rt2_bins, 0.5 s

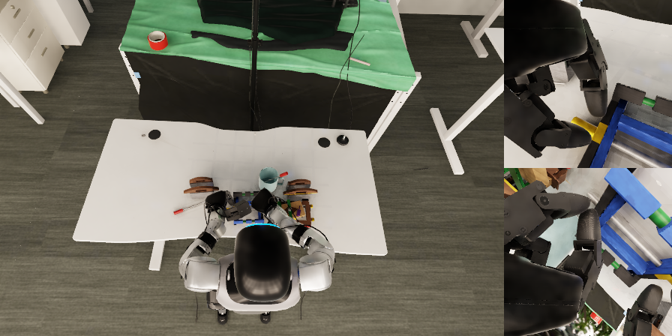R 315 -43 31, 34 -23 -91, 51 86 -3, 0, tips 5 79 127, 5 86 121, -44 44 62. L 313 91 29, 5 -29 -96, -100 -3 -5, 18, tips 17 -68 128, 17 -90 131, -33 -36 59. Camera -133 37 1129, 50 -3 -87, -1 -100 2

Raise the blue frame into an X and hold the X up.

0 128 128 129 128 128 129 255 128 128 128 128 128 128 128 128 128 128 128 129 129 128 128 189 128 128 128 128 128 128 128 128 128
